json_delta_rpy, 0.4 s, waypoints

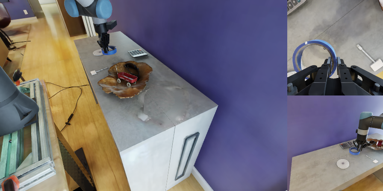R 463 339 85, 0 -1 -100, -68 -73 1, 11. Camera 212 -521 446, 38 66 -65, 85 -53 -4

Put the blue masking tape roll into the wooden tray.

{"arm": {"position": {"x": -33.0, "y": -108.0, "z": 85.5}, "rotation": {"roll": -1.8, "pitch": 5.4, "yaw": -0.1}, "grip": 0.00}}
